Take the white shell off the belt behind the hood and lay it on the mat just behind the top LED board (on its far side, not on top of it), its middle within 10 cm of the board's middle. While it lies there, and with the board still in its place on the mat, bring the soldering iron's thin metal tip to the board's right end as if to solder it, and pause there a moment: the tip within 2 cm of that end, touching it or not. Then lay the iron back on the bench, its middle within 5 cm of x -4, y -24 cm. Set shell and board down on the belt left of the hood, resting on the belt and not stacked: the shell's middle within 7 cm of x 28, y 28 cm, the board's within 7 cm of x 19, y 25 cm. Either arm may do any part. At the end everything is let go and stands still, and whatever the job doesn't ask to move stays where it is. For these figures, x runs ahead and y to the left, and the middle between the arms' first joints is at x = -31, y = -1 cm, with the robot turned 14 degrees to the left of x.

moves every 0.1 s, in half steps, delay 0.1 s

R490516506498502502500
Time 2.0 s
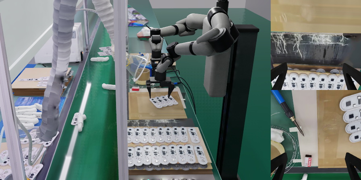C523 R532677728503600500501500400089e590618789 L530675634498600497600502503089e585588583

R482530512498504504500
R464560522496508508493e504526492
R454580526494512512493e504542486
R438580529496514514490
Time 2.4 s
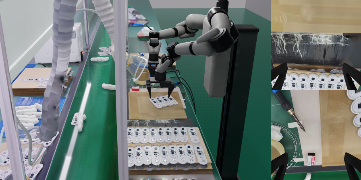C523 R526685732497600498495498400084e590622787 L530675634498600497600502503089e585588583

R428572523496516516494
R410548519496516516492
R402526515496516516495
R388496513494516520492
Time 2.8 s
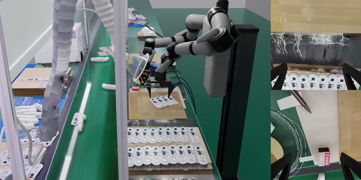C523 R510698739486599498482496402073e589635781 L530675634498600497600502503089e585588583

R386482511492516522495
R398480511486522530494
R412484507478528536500
R458506504476526530500
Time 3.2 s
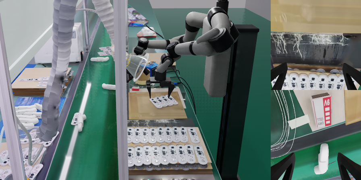C523 R487695743467594494470484406064e583642774 L530675634498600497600502503089e585588583

R496524506480518522500
R508522504488510512500
R502512504496506504500
R494498500
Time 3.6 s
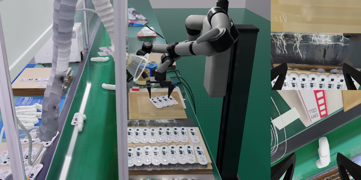C523 R485698743455588488464470412063e589649771 L530675634498600497600502503089e585588583

R494494502
R494494502
R494494502
R496496504
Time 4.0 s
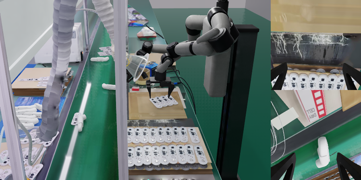C523 R485698743454588488464469412063e590649771 L530675634498600497600502503089e585588583

hold
hold
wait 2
R486506496500502500500
R474514494498504500500
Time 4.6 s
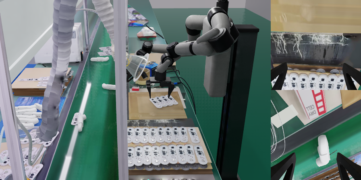C523 R484697743453588488463469412063e589649771 L530675634498600497600502503089e585588583

R460522488494506498500
R454524486494508498500
R454522484496508500491
R460520484496504502491
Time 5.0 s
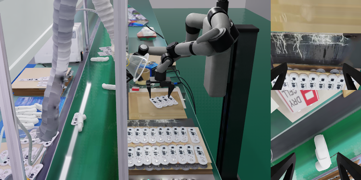C523 R476702742454588488459467415061e583650767 L530675634498600497600502503089e585588583

R474520488498502500487
R486518492500500500492
R492512492500500500486
R494512496500500498491
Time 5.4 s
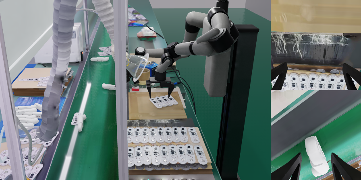C523 R472705741452587488458466416043e578650763 L530675634498600497600502503089e585588583

R496512496500500498486
R494510494500498500491
R498508494500498500469
R500506496500500498474
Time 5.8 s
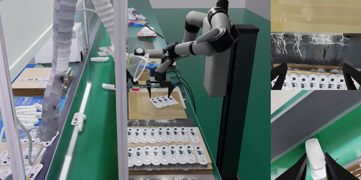C523 R470707741452587488458466416025e577650762 L530675634498600497600502503089e585588583

R502506496500500498477
R502504498500500498477
R502506498500500498477
R502506498
R502504498
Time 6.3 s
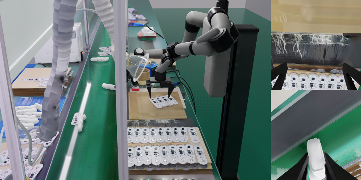C523 R470707740452587488458465416024e577650762 L530675634498600497600502503089e585588583

R504504498
R504504498
R502504500
hold
R502504498
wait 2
R516490502
R530478506
R560466517
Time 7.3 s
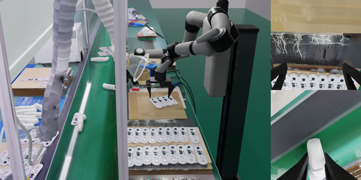C523 R472706739453587488457466416024e579650763 L530675634498600497600502503089e585588583

R580460529
R592458511494504504490
R594460489486508504490
R598482467484510506490
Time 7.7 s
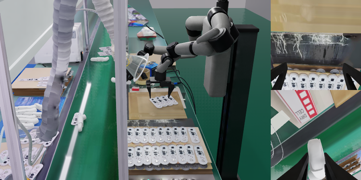C523 R487696741450586486456461419023e595652769 L530675634498600497600502503089e585588583

R600500457486510508490
R591510435488512506490
R573508419490512504490
R543498404492512504490
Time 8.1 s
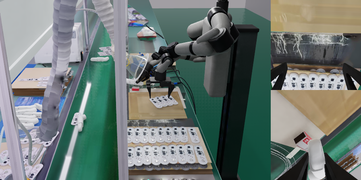C523 R505696731446582482452452427023e615658765 L530675634498600497600502503089e585588583

R523496402494512504490
R507498400498512500490
R499494444498508500490e498526448
R490486490e498510478
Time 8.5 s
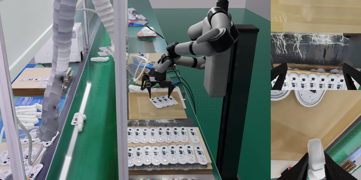C523 R511698710446582483446451432023e621665754 L530675634498600497600502503089e585588583

R488488512502502506490
R498494500
R500494498
R500492498
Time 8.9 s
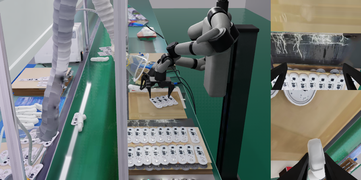C523 R509697711445582485444450434023e621666751 L530675634498600497600502503089e585588583

R500494498
R500496498
hold
hold
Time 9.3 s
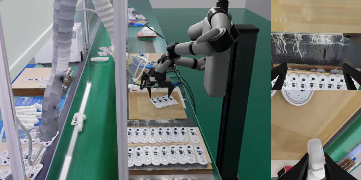C523 R509696710444581484445449433023e621666751 L530675634498600497600502503089e585588583

hold
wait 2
R500500482504502496490
R500502464506502494490
R505502426508508490490
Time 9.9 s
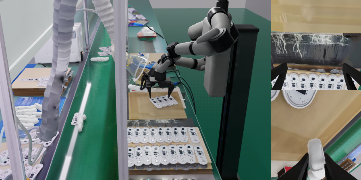C523 R510697708445582485446452431023e620666749 L530675634498600497600502503089e585588583

R501502416514516490490
R511504398512516486490
R511504406516518486490e455512438
R509508424510514490490e460506458
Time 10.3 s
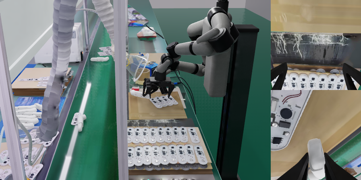C523 R514699689452588498439465429023e615670739 L530675634498600497600502503089e585588583

R507516444504510496490
R500520482502512498490
R504520486498506496490
R498510500498506500490e486496518
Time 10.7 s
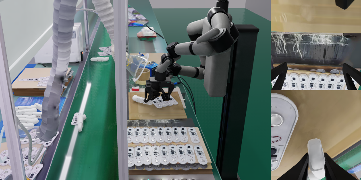C523 R516702678455589503435470430023e611670733 L530675634498600497600502503089e585588583

R498504502498506500490e486496518
hold
hold
hold
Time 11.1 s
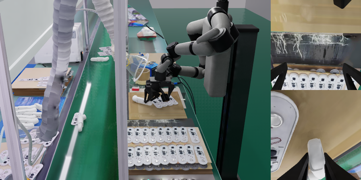C523 R515703679455589504435470430023e609670734 L530675634498600497600502503089e585588583

R500498498498504500526
R500496500498504500526
R500496500500502500523
R500498502500502500505e490498510
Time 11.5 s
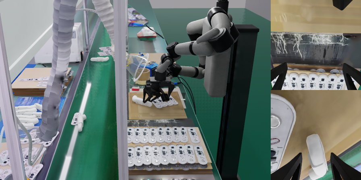C523 R515703678455589504434469432045e609670735 L530675634498600497600502503089e585588583

R508482500e490494518
R516468502
R526456506504490498500
R528454512508480498500
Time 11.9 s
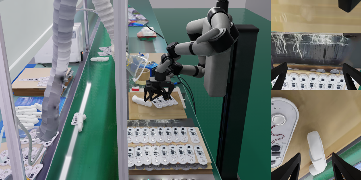C523 R517698678455589504434470431048e608669739 L530675634498600497600502503089e585588583

R528480534516456496500e469466598
R526504552522440494500e453444630
R523512590528440494500
R533506598526442492500
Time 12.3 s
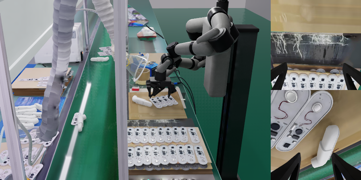C523 R523695686459591499456479413048e602659757 L530675634498600497600502503089e585588583

R547506602522446488500e422306663
R545506614524450490500
R535498626522462492500
R541498614518462490500
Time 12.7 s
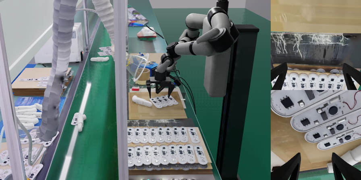C523 R532697705467594497488493401048e592628783 L530675634498600497600502503089e585588583

R559500605516460486505
R557500607516462486505
R555500609516462486500
R553498609516464486500
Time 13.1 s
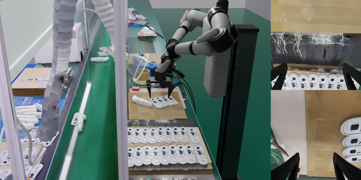C523 R542697725476597498514501401052e593601790 L530675634498600497600502503089e585588583

R551498606518464484500
R547500604518464482500
R533500582514470486500
R523502568512478490500
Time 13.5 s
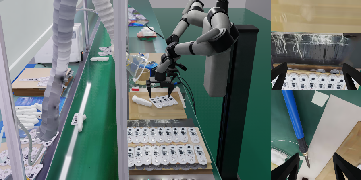C523 R551696743485599501538507408052e597587790 L530675634498600497600502503089e585588583

R516502540508488492500
R512504526508496494500
R508504518506500496500
R508504518506500496500
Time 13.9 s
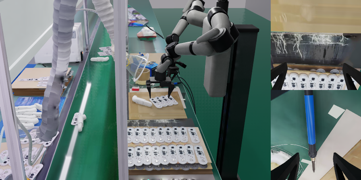C523 R552696748487599502544508411052e597584789 L530675634498600497600502503089e585588583

R508504518508498498500
R506504518508498498500
R506504512
R504502510
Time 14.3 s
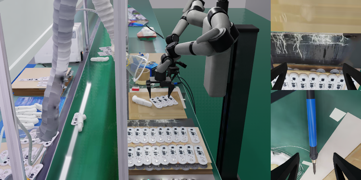C523 R553696749488599504544509411052e597584789 L530675634498600497600502503089e585588583

R502502506
R502500506
hold
hold
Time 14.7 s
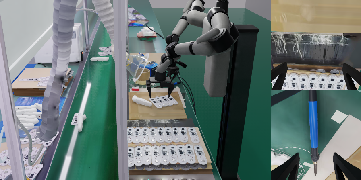C523 R553696750488599505545510411052e597584789 L530675634498600497600502503089e585588583

hold
hold
R498514500498500498500
R494526500
R494536496
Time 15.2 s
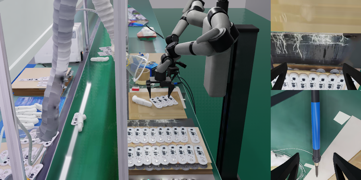C523 R553698751488599506545510411052e597586790 L530675634498600497600502503089e585588583

R498536492496500498500
R500530494496500498496
R500524494
R500518494498500498488
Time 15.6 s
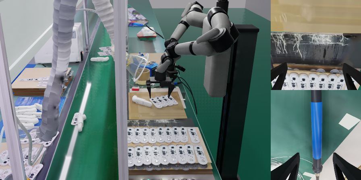C523 R552704751488599505545510411050e596592790 L530675634498600497600502503089e585588583

R500516494498500498490
R500510494498500498460
R502504496498500498462e496498494
R502502496498502500477e498494494
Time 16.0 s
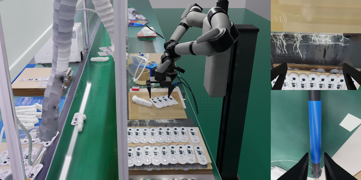C523 R552706751489599505545509411019e595594790 L530675634498600497600502503089e585588583

R496500496498502500486
R494500494496502502486
R496502494496502502486
R494502492
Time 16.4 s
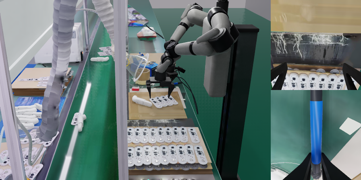C523 R552706751490599505545509411015e595594790 L530675634498600497600502503089e585588583

R496500492
R496500494
R496502492
R496502492
R496500492
R496500492
R496500492
R496484486
R494466480
R492454448496504494490
R495456424496504486490
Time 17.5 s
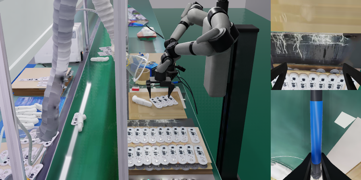C523 R553702749491600505544508411015e595593790 L530675634498600497600502503089e585588583

R489466390492504484490
R483476378492506482490
R483482370490506480490
R485482368488504480490e422556459
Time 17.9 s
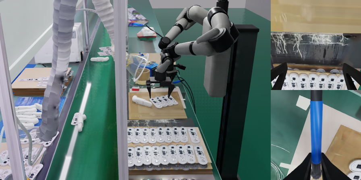C523 R552698732506600505539502408015e587602787 L530675634498600497600502503089e585588583

R489494392490500484490e434544459
R477506418492502492490
R478512450494502498490
R486514466
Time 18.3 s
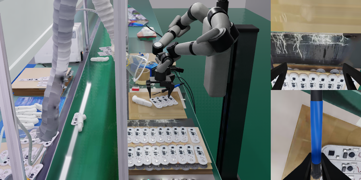C523 R550699716517599501537495407015e576611781 L530675634498600497600502503089e585588583

R492506476
R496502482
R498496484
R498496484
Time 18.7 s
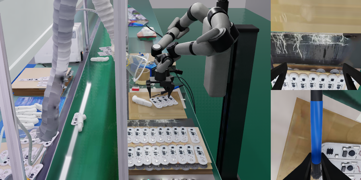C523 R549701714517598501537494407015e574614779 L530675634498600497600502503089e585588583

R500494484
R500494484
R500496488
R500496488
R500498492
R498498496
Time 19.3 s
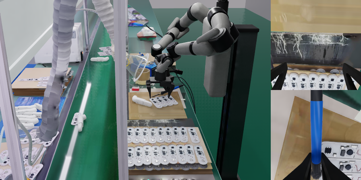C523 R549700713517599500538494408015e574614779 L530675634498600497600502503089e585588583

hold
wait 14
R508484506
R516470512502502500490
R515478558508510510490
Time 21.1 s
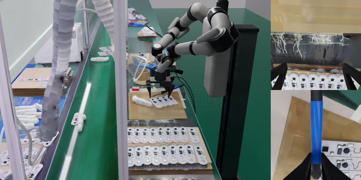C523 R549698713517599499537492407015e576612780 L530675634498600497600502503089e585588583

R513498600514516520490
R519514626518520520490
R519518628518522520490
R517518622516520520490
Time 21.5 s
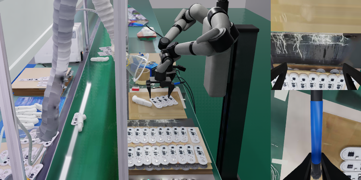C523 R551697730502600505527504404015e587600787 L530675634498600497600502503089e585588583

R523520620516520520490
R521528590510514512490
R517538566508508502490
R512538540506504498490
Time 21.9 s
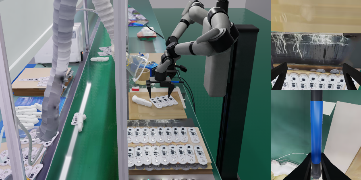C523 R551700748489599512515513402015e596589789 L530675634498600497600502503089e585588583

R514532524
R510518514
R510512516
R510508518
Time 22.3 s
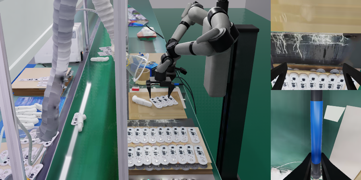C523 R552704750489599512514513402015e595591789 L530675634498600497600502503089e585588583

R510508518
R510508518
R510508518
R508506514
R510506512
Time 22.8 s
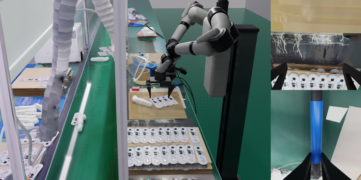C523 R552705750490599512514514402015e595591789 L530675634498600497600502503089e585588583

R510506512
R508506512504500498519
R508504512502500498519
R508504512502500498516
R510504512
